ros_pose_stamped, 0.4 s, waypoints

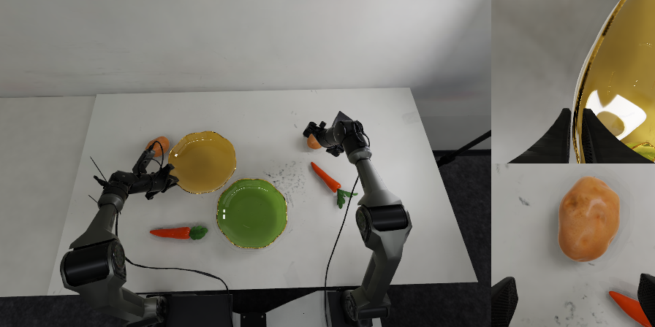R 522 -247 109, 36 9 -93, -51 -82 -28, 92. L 400 267 75, 35 -45 -82, 54 -62 57, 7. Camera 76 28 941, 40 -1 -91, -3 -100 0
right_pose: {position: {x: 0.5223, y: -0.2475, z: 0.1093}, orientation: {x: -0.939, y: 0.287, z: -0.162, w: 0.098}}
right_gripper: {position: 0.0922}
left_pose: {position: {x: 0.3997, y: 0.2672, z: 0.0747}, orientation: {x: 0.896, y: 0.330, z: 0.090, w: 0.283}}
left_gripper: {position: 0.0070}

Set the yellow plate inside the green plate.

right_pose: {position: {x: 0.5381, y: -0.2707, z: 0.1173}, orientation: {x: -0.927, y: 0.320, z: -0.181, w: 0.074}}
right_gripper: {position: 0.0929}
left_pose: {position: {x: 0.4033, y: 0.2683, z: 0.0852}, orientation: {x: 0.893, y: 0.331, z: 0.104, w: 0.287}}
left_gripper: {position: 0.0000}
